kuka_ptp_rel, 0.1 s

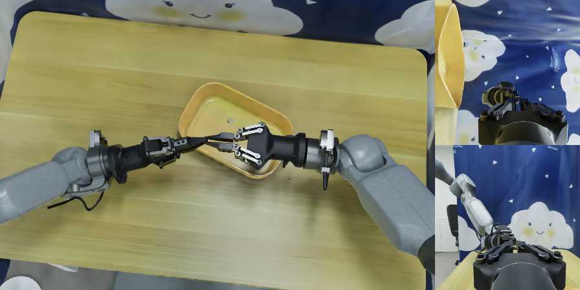R joints -13 49 -55 63 71 34 -63, 469 17 193, -1 100 2, 100 1 0, 10. L joints 11 -50 74 -62 -132 28 69, 467 29 193, 28 -93 25, 1 26 97, 10. Camera 114 -41 1333, 29 3 -96, 11 -99 0

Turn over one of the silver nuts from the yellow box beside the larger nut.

R: PTP_REL {A1 0.02, A2 -0.44, A3 -0.12, A4 0.80, A5 -0.62, A6 -0.20, A7 1.11}
R: GRIP(25.0)
L: PTP_REL {A1 -0.02, A2 0.00, A3 0.07, A4 0.01, A5 -0.12, A6 -0.02, A7 0.01}
L: GRIP(4.2)
